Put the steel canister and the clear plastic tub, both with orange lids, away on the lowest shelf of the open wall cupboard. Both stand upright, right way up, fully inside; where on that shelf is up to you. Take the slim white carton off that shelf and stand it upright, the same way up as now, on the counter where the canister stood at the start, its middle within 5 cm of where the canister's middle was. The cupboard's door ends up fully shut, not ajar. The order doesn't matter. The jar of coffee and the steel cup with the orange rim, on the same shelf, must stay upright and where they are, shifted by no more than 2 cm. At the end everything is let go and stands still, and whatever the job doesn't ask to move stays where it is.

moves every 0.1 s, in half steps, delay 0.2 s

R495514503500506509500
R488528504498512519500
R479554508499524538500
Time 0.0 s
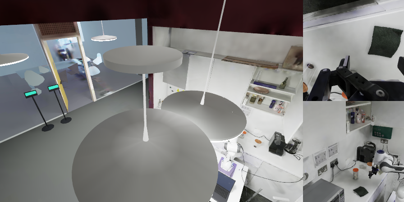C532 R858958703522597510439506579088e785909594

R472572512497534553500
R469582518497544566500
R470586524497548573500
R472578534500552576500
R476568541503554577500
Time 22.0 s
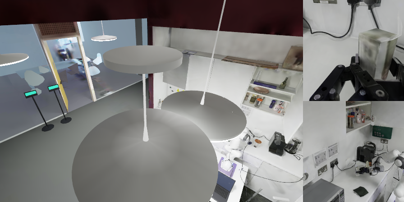C532 R928988739529525592595502470055e833892639

R529520526508498494490
R529510521508498494490
R530504519510500493490
R530498519510500493490
R529498517508500494490
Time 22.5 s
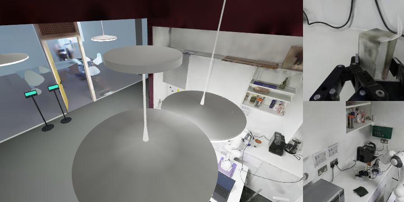C532 R928997741528525592595502470055e840894644

R526498516506498495490
R526498516506498495490
R526498516506500495490
R526498516506500495490
R525498514504500496490
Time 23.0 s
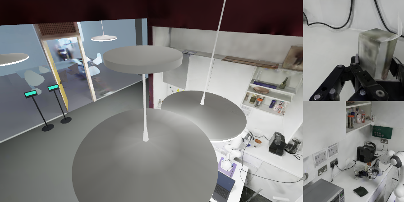C532 R929997741529524593595501470055e841894644

R523498515504498496490
R523498515504498496490
R523498515504498496490
R513498509504498496521
R504498504504498496521
R504498503505500497521
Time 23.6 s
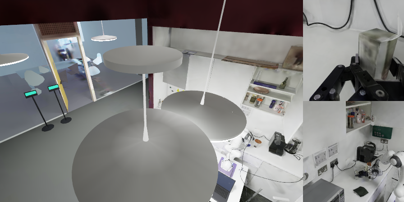C532 R929997741529523593595501470055e842894645

R504494503505500497515
R501488493505500497518
R497484481507500496512
R493478463507500496510
R487474448507502496500
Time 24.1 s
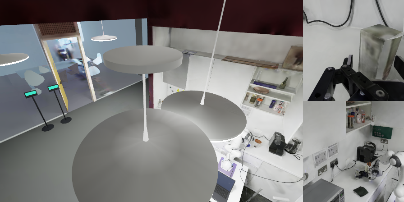C532 R928999740529524593595501470087e842894645

R480456425504508496500
R474440408503514496500
R475428378503524496500
R479426352501530497500
R491436330503536496500
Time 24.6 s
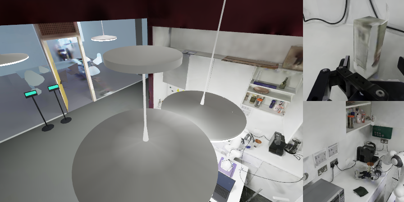C532 R928999728535525590593501464088e836893639

R500448321505538497500
R510462320505536497500
R518474323505536497500
R526482330504532496500
R534486335504528496500
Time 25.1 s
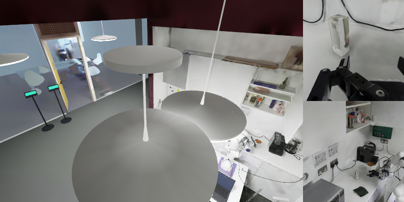C532 R930995695556526579582501442088e821891627

R547490362504522494500
R559492390504514494500
R559492430504506494500
R559496457
R548496480
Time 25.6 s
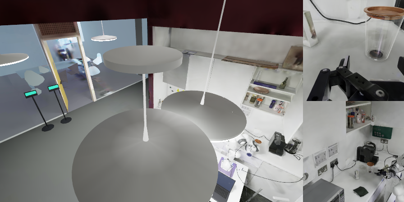C532 R938996669568525569571501429088e817891623

R535496494
R524494499
R518488500
R516486501
R514482502503496496500
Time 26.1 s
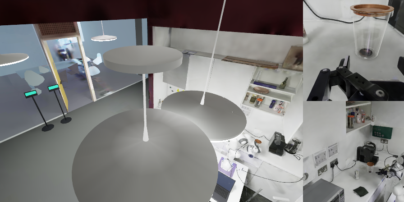C532 R942997666569525568570500429088e822891624

R513482500503496496500
R513484500503496496500
R524488512503496496500
R536494522
R552500541
R565508557
R569510566
R573510569
